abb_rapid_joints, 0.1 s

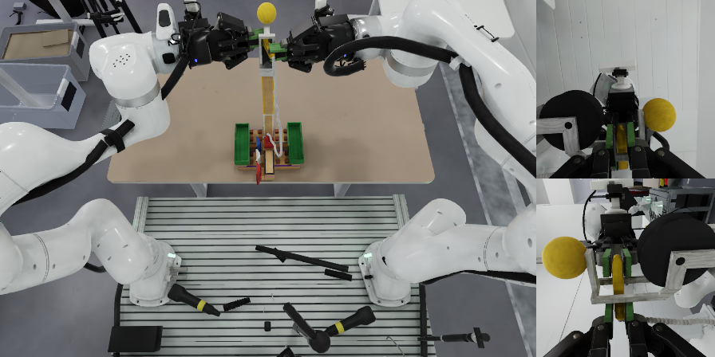R joints 45 -31 -16 -128 85 112 -8, 329 -11 543, -17 98 0, 0 0 -100, 12. L joints -48 -37 10 -132 -91 142 9, 371 21 543, 21 -98 0, 1 0 100, 12. Camera -192 -1 1043, 41 1 -91, 0 -100 -1
T_ROB_R: MoveAbsJ [45.2,-30.8,-15.7,-128.1,85.1,112.5,-7.7], vmax, fine, tool0;
T_ROB_R: g_MoveTo 11.8;
T_ROB_L: MoveAbsJ [-48.2,-36.6,9.7,-132.4,-90.6,141.7,8.8], vmax, fine, tool0;
T_ROB_L: g_MoveTo 12.0;

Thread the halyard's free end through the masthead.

T_ROB_R: g_MoveTo 26.3;
T_ROB_L: g_MoveTo 0.2;
